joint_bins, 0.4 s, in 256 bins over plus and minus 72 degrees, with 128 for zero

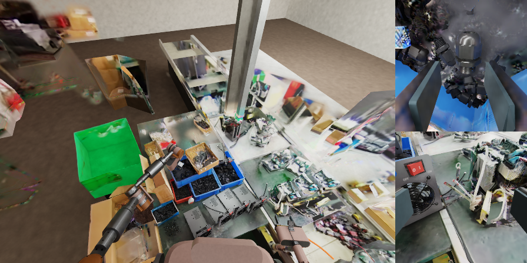R joints 60 -74 -79 -120 20 24 0, 367 -421 187, 93 -1 -38, -2 -100 -2, 78. L joints -148 -92 142 -41 -37 76 85, 713 240 162, 20 -5 -98, -86 47 -20, 35. Camera -60 61 1315, 70 3 -71, 5 -100 0

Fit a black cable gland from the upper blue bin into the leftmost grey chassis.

128 128 128 128 128 128 128 255 129 127 128 132 129 124 129 111
